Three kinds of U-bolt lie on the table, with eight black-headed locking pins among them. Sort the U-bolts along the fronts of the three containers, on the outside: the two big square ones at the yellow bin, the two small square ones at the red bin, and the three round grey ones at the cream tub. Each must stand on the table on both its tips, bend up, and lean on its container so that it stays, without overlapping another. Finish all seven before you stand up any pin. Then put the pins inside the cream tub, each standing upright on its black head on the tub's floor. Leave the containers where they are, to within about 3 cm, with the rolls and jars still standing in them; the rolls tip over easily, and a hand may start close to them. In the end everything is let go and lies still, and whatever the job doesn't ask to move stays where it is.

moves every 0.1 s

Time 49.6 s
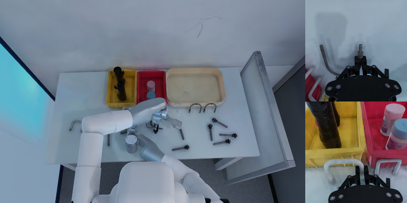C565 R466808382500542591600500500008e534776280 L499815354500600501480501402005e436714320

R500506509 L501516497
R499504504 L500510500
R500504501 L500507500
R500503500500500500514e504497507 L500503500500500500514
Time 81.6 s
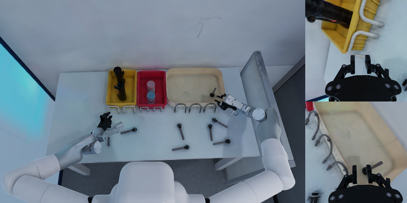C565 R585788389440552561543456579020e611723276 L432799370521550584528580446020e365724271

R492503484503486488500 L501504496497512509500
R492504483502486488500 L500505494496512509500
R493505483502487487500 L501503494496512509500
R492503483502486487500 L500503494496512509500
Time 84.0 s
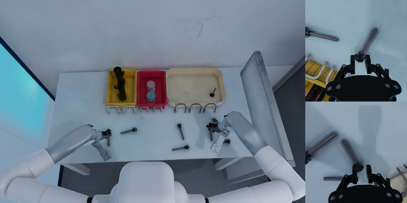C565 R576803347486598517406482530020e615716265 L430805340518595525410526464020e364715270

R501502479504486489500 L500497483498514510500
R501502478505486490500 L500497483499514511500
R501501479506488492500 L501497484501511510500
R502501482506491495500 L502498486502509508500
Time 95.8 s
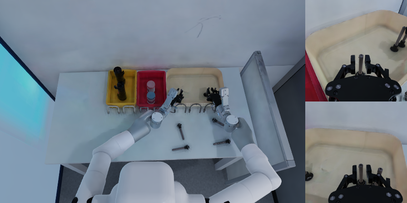C565 R579794408477528593597500524019e606740276 L535794407556521580582501443019e437761304

R503472485 L493474486
R503462487 L494465488
R502472494 L498474493
R500487499 L500488498
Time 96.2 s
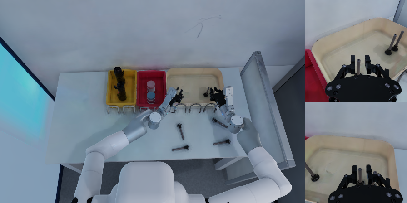C565 R580783404477528593597500524019e611733269 L533784402556521580582500442019e429761304

hold
hold
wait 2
R498500498502496495500 L498500498505503503500
R497500496503493491500 L496501496510507507500
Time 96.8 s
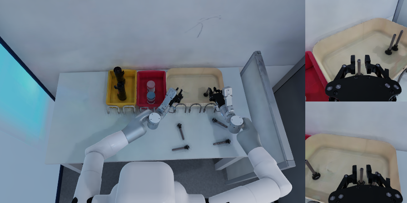C565 R579783403474528593596495528019e611733269 L532784402558519579580505440019e427760305

R497501495503491489500 L493503494513508510500
R497500494503490489500 L492502493514509511500
R496501492502490489500 L492503491513509511500
R495501491502490488500 L490503491513509511500
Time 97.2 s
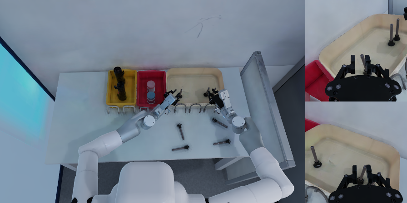C565 R577784400466530589589479541019e612731268 L529785399565513575570529434019e420758305

R493500490503489488500 L489503489514510511500
R492500489503489488500 L487504489514510511500
R492502488503489488500 L486505488513510511500
R491501488503489489500 L486505487513510511500
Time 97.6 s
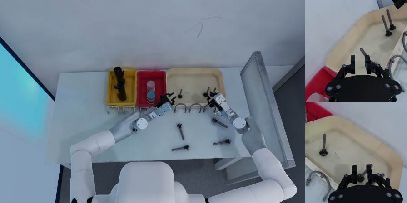C565 R573785395457533584576463553019e613729267 L523786394574509567554551433019e412755305

R490502488503489489500 L485505487513509511500
R490501487503488488500 L485505486513510511500
R489502486502488488500 L484504486513510511500
R490501487502489489500 L483505487513510511500
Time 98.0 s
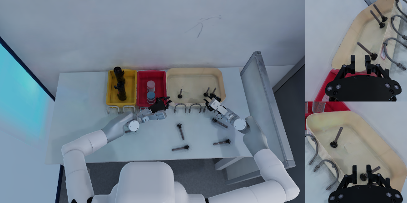C565 R569786389450539577559449563019e614727266 L517788389581509558536571439019e405750305

R490501487503488489500 L483505486513510511500
R490502486503488489500 L482505485513510511500
R490503486503488489500 L481504486513510511500
R489502486503488488500 L481504486512510511500
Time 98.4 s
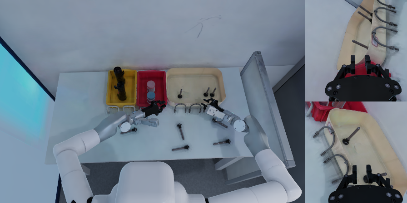C565 R565787384444545570538439569019e614726265 L510790382587512547515585450019e398745304

R490502486502488488500 L481504486512510511500
R489502485502488489500 L481504486513511511500
R490502486503488489500 L480504486512511511500
R489503485503488489500 L479504487512510511500
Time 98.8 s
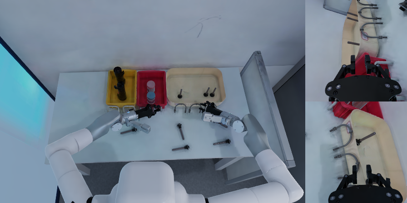C565 R561789378441552561514432572019e615724264 L502791376592518536495594466019e392740303

R490502486503488489500 L479504487512510511500e486491493
R490502485503488488500 L480504487512510511500e487491493
R490502486503488488500 L479502488512510511500
R489503485503488489500 L479502487512511511500
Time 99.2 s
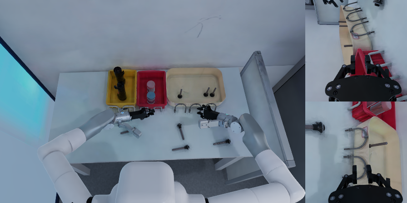C565 R557791372441560553490429569019e615723263 L494793371593527526476596485019e387736300

R489503485503488489500 L479503488511511511500
R490504485502488489500 L479504488511511511500
R490503486502487489500 L479503488511511511500
R490503486503487489500 L478503488511511511500
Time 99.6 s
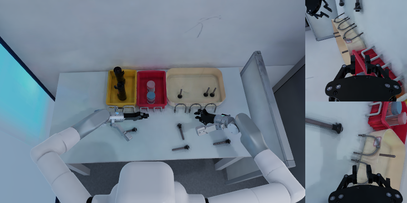C565 R554793366443569545466430563019e615722263 L485795365591538516460592506019e383731298

R489503485503488489500 L479502488511511511500
R490503484503488489500 L479502489511511511500
R491503485503487488500 L479502489511511510500
R491503485503487488500 L478503489511511511500
